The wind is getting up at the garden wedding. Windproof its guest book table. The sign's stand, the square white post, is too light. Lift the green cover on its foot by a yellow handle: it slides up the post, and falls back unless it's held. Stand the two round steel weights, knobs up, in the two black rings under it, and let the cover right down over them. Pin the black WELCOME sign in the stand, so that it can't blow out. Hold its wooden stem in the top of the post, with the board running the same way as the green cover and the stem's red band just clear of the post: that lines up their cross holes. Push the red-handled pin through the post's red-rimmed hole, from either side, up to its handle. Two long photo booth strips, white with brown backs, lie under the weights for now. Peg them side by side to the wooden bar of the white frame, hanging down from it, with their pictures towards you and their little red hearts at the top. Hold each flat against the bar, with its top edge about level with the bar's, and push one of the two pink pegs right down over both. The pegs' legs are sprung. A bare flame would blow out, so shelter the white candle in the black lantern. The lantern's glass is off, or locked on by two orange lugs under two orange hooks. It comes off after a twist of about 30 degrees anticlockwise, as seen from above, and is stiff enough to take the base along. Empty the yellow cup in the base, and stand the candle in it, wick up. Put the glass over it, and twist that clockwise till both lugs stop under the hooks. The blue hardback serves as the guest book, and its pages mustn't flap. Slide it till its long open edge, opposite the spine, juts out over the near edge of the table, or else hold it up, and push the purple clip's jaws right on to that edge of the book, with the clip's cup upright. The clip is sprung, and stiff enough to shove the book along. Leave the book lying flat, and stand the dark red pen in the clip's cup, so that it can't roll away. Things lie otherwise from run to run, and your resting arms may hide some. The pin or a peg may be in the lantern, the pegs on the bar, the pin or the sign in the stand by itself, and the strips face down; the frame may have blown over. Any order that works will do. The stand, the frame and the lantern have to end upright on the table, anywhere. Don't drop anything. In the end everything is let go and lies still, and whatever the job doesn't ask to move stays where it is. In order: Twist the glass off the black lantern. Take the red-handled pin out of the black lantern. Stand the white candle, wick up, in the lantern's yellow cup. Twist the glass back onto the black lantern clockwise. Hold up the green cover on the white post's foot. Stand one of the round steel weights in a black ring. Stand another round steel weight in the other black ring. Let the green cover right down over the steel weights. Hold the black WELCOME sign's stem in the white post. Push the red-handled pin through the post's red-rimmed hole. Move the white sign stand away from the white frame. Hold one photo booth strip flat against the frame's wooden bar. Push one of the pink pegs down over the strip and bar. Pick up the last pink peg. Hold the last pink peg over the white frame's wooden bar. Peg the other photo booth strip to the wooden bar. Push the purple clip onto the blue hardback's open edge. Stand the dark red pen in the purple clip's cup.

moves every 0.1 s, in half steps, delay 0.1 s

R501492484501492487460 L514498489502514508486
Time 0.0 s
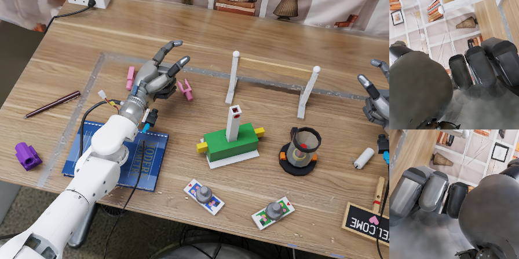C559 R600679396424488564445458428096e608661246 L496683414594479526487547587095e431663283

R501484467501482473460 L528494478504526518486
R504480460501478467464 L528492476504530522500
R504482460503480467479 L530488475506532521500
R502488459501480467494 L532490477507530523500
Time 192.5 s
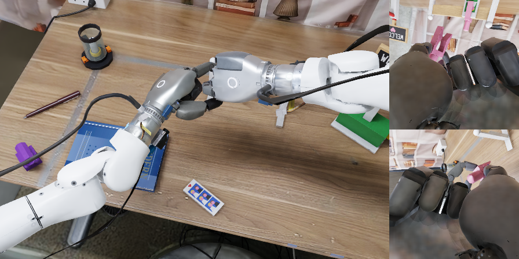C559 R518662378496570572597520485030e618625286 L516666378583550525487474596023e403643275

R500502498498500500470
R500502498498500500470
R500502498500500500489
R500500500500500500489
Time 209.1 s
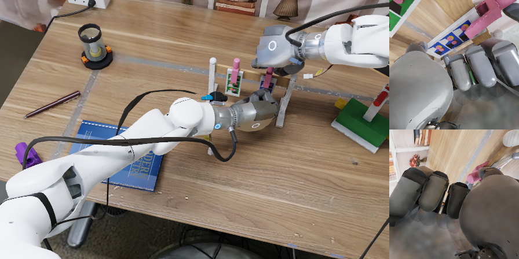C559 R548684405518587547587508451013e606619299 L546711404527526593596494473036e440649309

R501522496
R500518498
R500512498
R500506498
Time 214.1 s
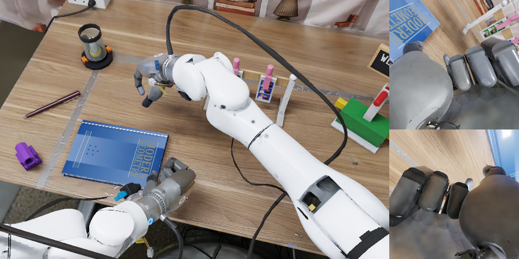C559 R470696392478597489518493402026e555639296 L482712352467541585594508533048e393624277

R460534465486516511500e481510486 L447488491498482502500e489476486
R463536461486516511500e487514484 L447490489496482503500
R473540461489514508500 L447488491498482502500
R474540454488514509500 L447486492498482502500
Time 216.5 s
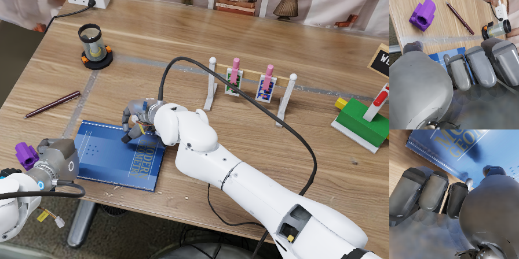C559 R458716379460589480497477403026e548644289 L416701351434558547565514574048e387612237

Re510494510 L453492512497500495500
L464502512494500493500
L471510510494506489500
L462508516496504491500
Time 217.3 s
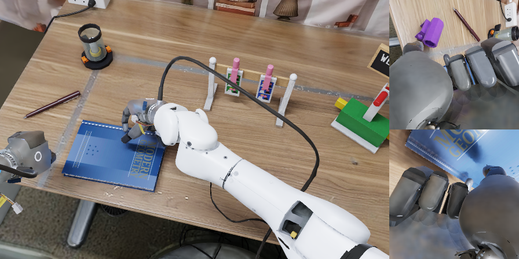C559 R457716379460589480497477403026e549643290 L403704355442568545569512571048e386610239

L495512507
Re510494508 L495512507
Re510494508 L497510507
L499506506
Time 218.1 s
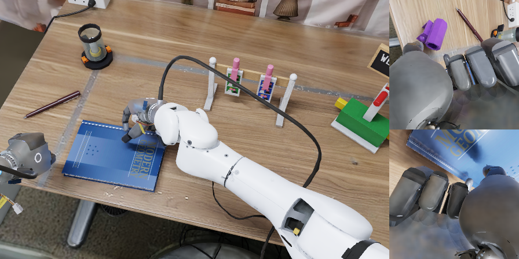C559 R457716379460589480497477403026e550643291 L402707356442568545569512571048e386611241

L501498504
hold
hold
hold
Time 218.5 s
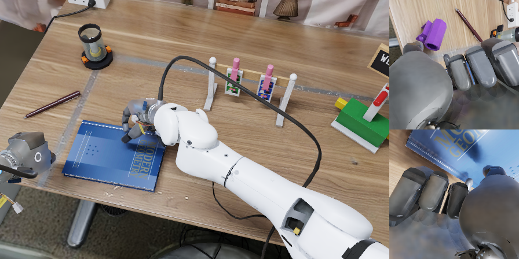C559 R458716379460589480497477403026e550643291 L402707357442568546569511571048e386611241

hold
L498504502500500500494
L495508505500500500494
L491510506
L491512506
L491512508
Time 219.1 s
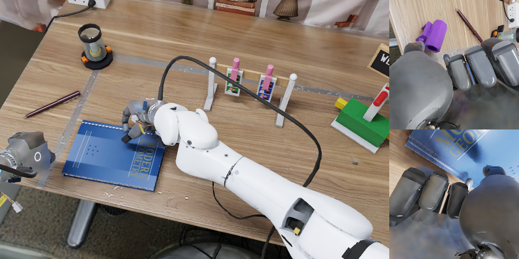C559 R458716379460589480497477403026e550643291 L401709358442568546569511571045e386611242

L491512508
L491510508
L491510506
L491510506
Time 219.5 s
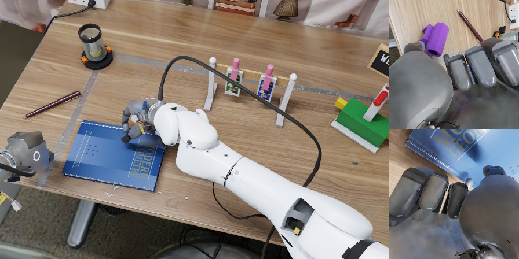C559 R458716379460589480497477403026e550643291 L399711359442568546569511571045e386612245

L491512506
L493512507
L497506505
hold
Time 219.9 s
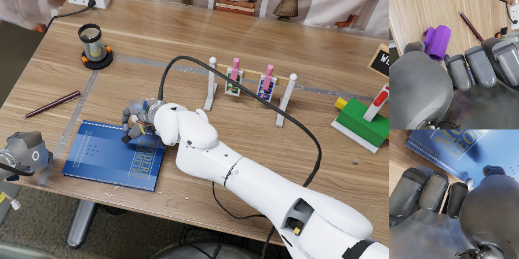C559 R458716379460589480497477403026e550643291 L398713360442568546569511571045e386612246

hold
hold
L500500500500500498460
L500500500500500498460
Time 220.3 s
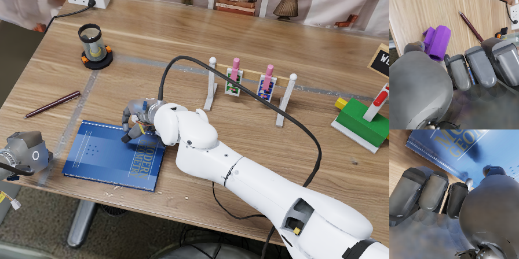C559 R458716379460589480497477403026e550643291 L398713361442568546569511571035e386612247

L498502498500500500478
L498502498500500500478
L498502498500500500478
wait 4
R500500500500500500540
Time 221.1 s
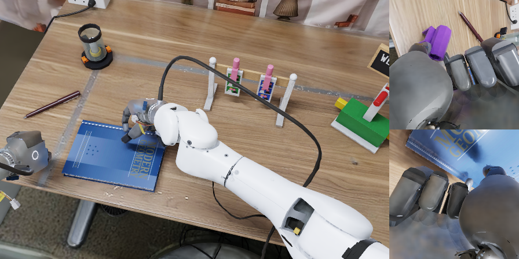C559 R458716379460589480497477403026e550643291 L398713361443568546570511571025e386612247

R500500500500500500540
R500500500500500500525
R500500500500500500510
hold
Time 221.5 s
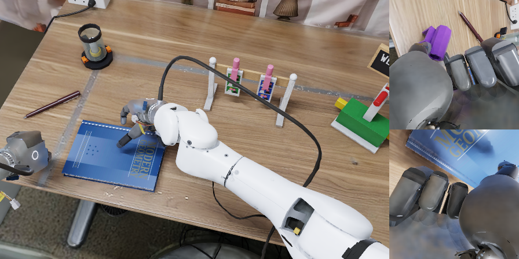C559 R458716379460589480497477403070e550643291 L398713361443568546570511571025e386612247

hold
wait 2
R502506502
R503512504
R503516504
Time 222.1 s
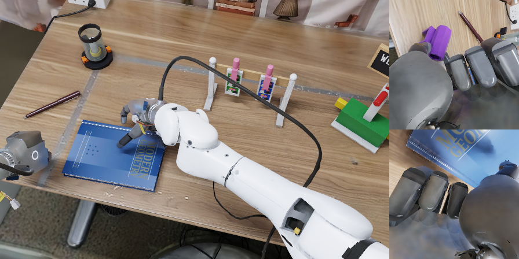C559 R458717379460589480497477403072e550642291 L398713361443568546570511571025e386612247

R500514502
R500512502
R500512502
R498508502
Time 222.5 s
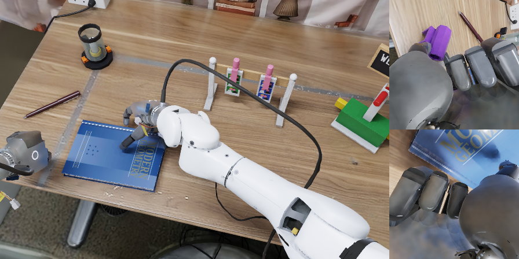C559 R459720380460589480497477403072e549642291 L398713361443568546570511571025e386612247

R498510500
R498512500
R498514498
R498514498
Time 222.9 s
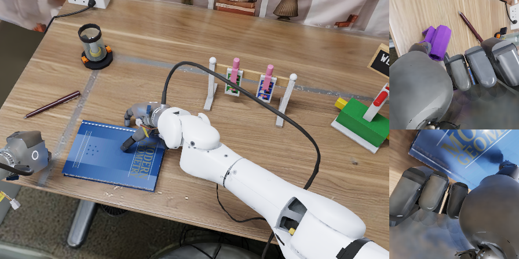C559 R459722380460589480497477403072e547641291 L398713361443568546570511571025e386612247

R498514498
R498514498
R500500500
R500500500500500500500
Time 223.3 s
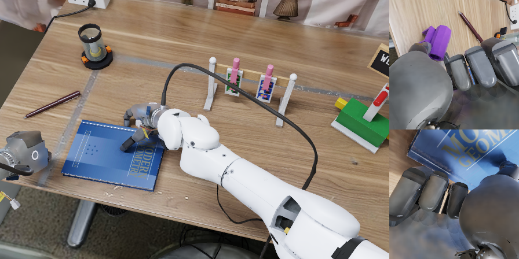C559 R458724381460589480497477403073e545640291 L398713361443568546570511571025e386612247

hold
hold
hold
hold
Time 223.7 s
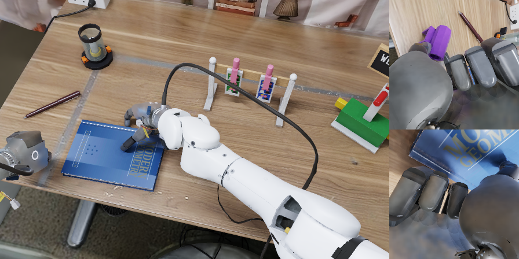C559 R459724381460589481497478403073e545640291 L398713361443568546570511571025e386612246

R496504491 L500474500499500496490
R495508485 L500450500498498492490
R492508473 L503446505499496478490
R490506463 L504456509501496467490
R487508448498500500500 L494472499499494464490
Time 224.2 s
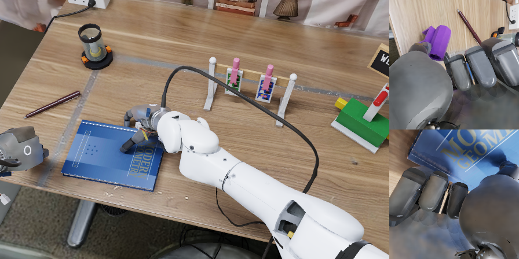C559 R459724379460590482496479402073e547643290 L398707359450576543569505572025e386611244

R481508439 L495474495497492464490
R478508433496500501500 L495476495495492466490
R478508431 L497476495495492466490
R478508431e518526480 L496478493495490464490
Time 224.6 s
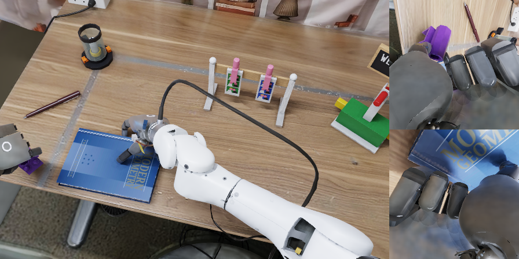C559 R457723371459590483494479402073e552649286 L398704355470588537565490576025e386612243

R480508431496498501500e519522482 L498480490493490465490
R480508433498500500500 L498482488491490467490
R480508433 L499484486491488467490
R484508450 L501484485489488468490
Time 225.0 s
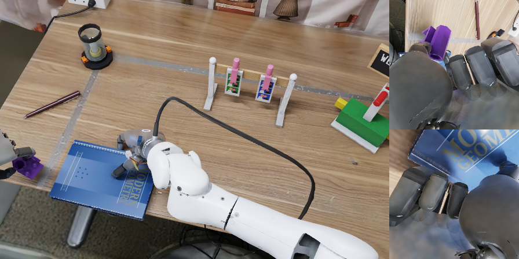C559 R455723361459590484493479402073e555654282 L398702351492595529555480581025e386612246

R490508471 L502484481487488468490
R495508487 L503482483487486468490
R496508489 L500484482488486470490
R496508489 L500488480486486470490
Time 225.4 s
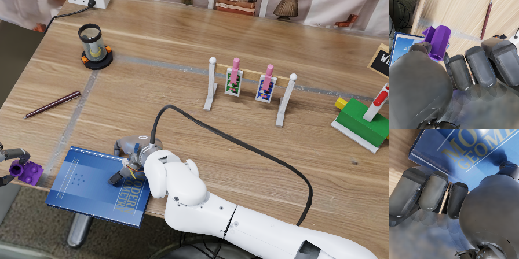C559 R454723358459590483493479402073e556655281 L399699346513597519541478588025e386613248

R496508489 L501488477486484470490
R496508489 L501488475484484473490e502510498
R498508488 L502490471482482473490
R498508488 L503488473483480475490
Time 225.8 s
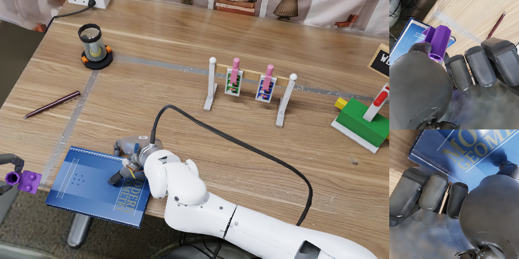C559 R454724358459590483493479402073e556655281 L400698339532594509526482595025e387614249

R496506489 L501492467483480475490
R496506489 L502498459481478477490
R496508489 L501502455479478480490
R496508489 L502502453479478480490e497468464
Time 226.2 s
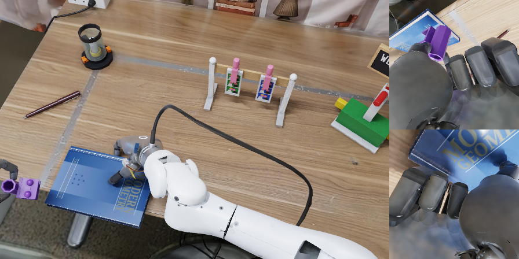C559 R454724358459590483493479402073e556655281 L400696333548588504507492599025e387613244

R498508488 L503502454480476482490e496462460
R498508488 L505510446476474484490
R496506489 L505508444479472486490
R496506489 L507506445481470488490
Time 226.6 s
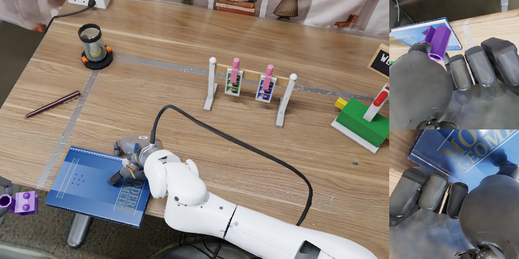C559 R454724358459590483493479402073e556655281 L400697324558581502488506599025e387606235

R498508488 L508506447481468490490
R496508489 L512506449484468491490
R496508489e503496505 L514508450486468491490
R498508488e503496505 L521510453489466494490
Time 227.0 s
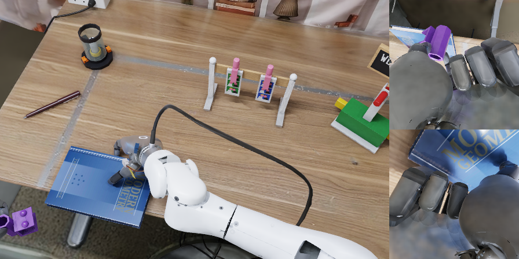C559 R453724358459589483493479403073e556655281 L401699313563577506466520592025e389598222

R498506490 L525514454489464496490e535472423
R498506490 L537516462493462495490e541484422
R498508490 L541516473495462497490
R498508490 L552518485498464498490
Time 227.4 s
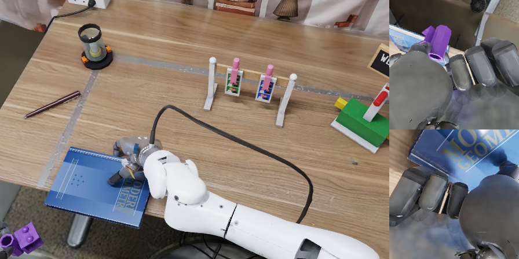C559 R453723357459589483494479402073e556655282 L405703305561577518443527578025e396593208

R498506490 L556520493500462500490e542516446
R500508490 L561520500502462500490e542534448
R498508490 L562516512504462501490
R498508490 L562516516507464503490
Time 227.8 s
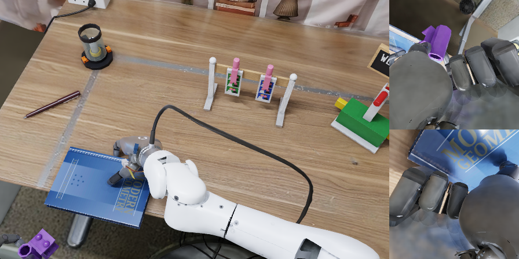C559 R453724357459589483494479402073e556655282 L414709302552579533423526559025e403596198

R498506492 L563516518511464502490
R498508492 L544508515508480498490
R498508490 L540508516508482498490
R500506490 L530510514507478507490
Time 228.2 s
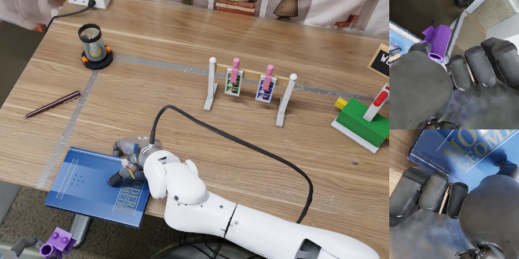C559 R453724357459589483494479402073e556655282 L422712303542578546412522543025e410608193

R498506492 L540512514509478502490
R498508492 L528504515506488499490e545546482
R498508492 L515506515504494499490e540534486
R498506492 L501506516504494501490
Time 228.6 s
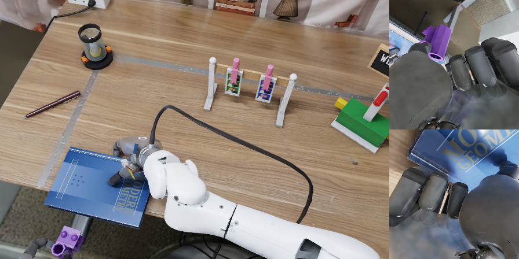C559 R453724357459590483494479403073e556655282 L428715304535578552408518534025e417617191

R498506492 L502508518502494502490
R498508492 L502506518
R498508492 L504504518504496501490e530528496
R498506492 L502504518504496501490e535528493
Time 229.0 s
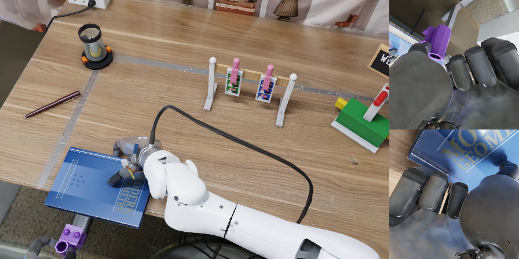C559 R453724357459590483494479403073e556655282 L429717307532577555407517531025e421623191

R498506492 L502506512502494500490
R498508492 L498500511
R498508492 L498498509
R498506492 L495496507
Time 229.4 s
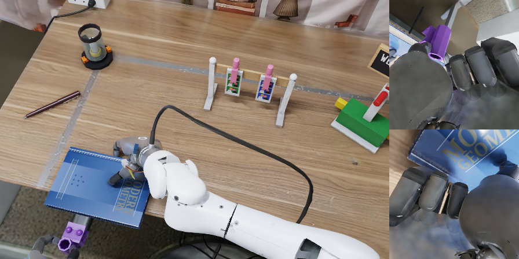C559 R453724357459590483494479403073e556655282 L429719308531577556406517529025e425626190

R498506492 L497494505
R498508492 L497494505
R498508492 L497496505
R498506492 L497496505
R498506492 L496496503
R498506492 L496498503
R498506492
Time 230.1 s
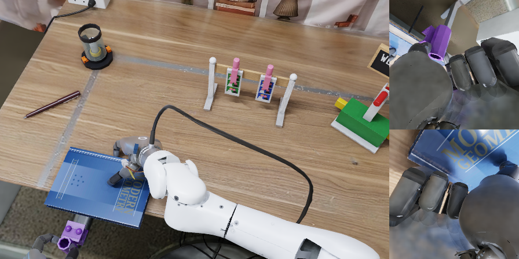C559 R453724357459590483494479403073e556655282 L429718309531577556406516529025e425627190

R498508492
R498506492
R498506492 L499500506
R498508492 L499500513504500499490
R498506492 L497500515
R498506492 L497502513504500501490
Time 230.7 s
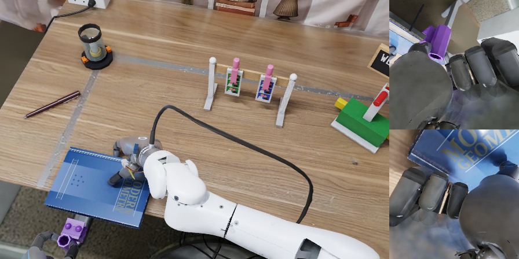C559 R453724357459590483494479403073e556655282 L429718310531576557406516529025e426628190

R498506492 L498500511e518512498
R498506492 L502500512e522514498
R498506492 L502502512
R498506492 L501500516
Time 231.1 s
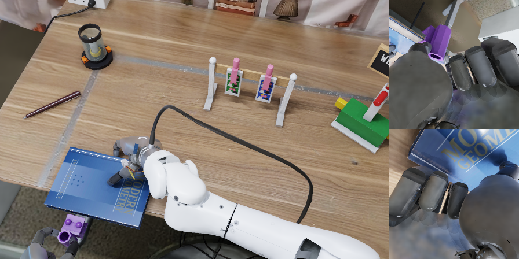C559 R453724357459590483494479403073e556655282 L429718313530575558406515530025e428630191

R498506492 L503500516
R498506492 L506498517
R498508492 L506500517
R498508492 L508500517
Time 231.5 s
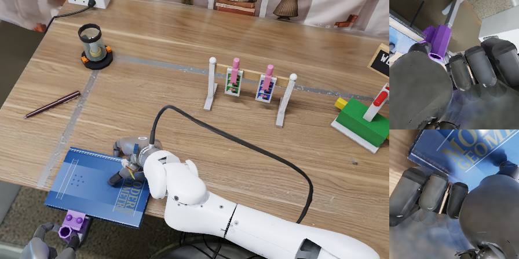C559 R453724357459590483494479403073e556655282 L429718315530575559405515529025e428632192

R498506492 L507500515
R498506492 L507500515
R498506492 L507500515
R498506492 L510500516
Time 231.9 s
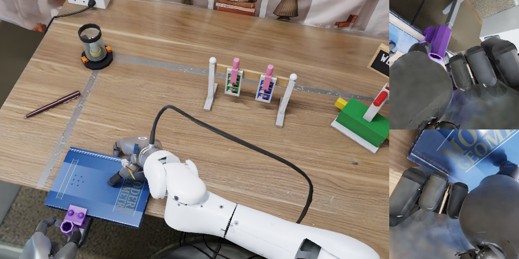C559 R453724357459590483494479403073e556655282 L429719318530575558405515529025e428635193

R498508492 L510498518
R498508492 L511494522
R498506492 L511492524
R498506492 L512496520
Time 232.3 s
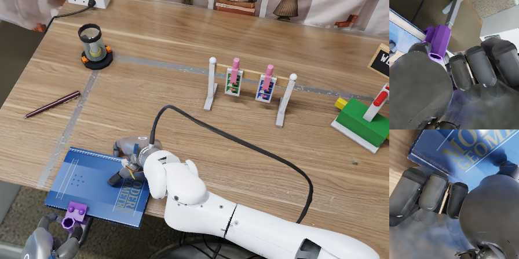C559 R453724357459590483494479402073e556655282 L430718321529576559405515529025e428637195

R498508492 L510500516
R498508492 L510500518
R498506492 L512500518
R500508490 L512500518
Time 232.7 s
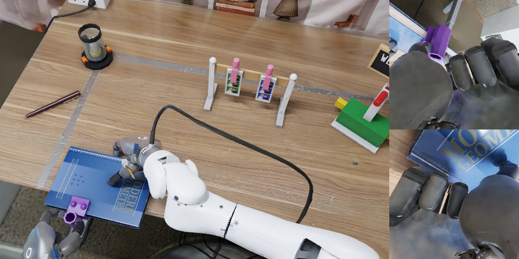C559 R453723357459590483494479402073e556655282 L430718324529576558405514529025e428639197

R498508490 L500500500500500500490
R498508490 L500500500
R498508488
R498508488
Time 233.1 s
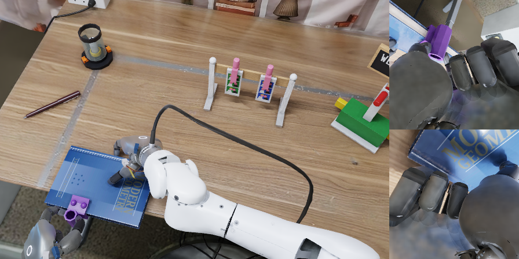C559 R453723358459590484493479402073e556655282 L430718324529576559405514528025e428640197

R498508488
R498508488 L502502500500500500518
R498508488 L502502500500500500518
R498508488 L502502500500500500515
R498508488 L502504500
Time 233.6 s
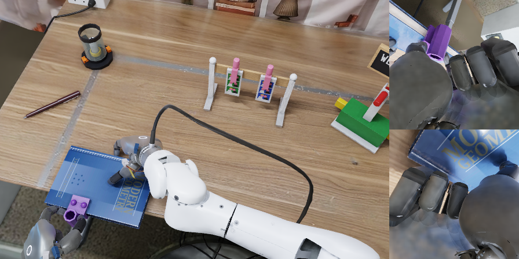C559 R453723358459590484493479402073e556655282 L430718325529576559405514528036e429640197

R498508488
R498508488
R498508488
R498508488
R498508488
R498508488 L492476483
R498508488 L485452468
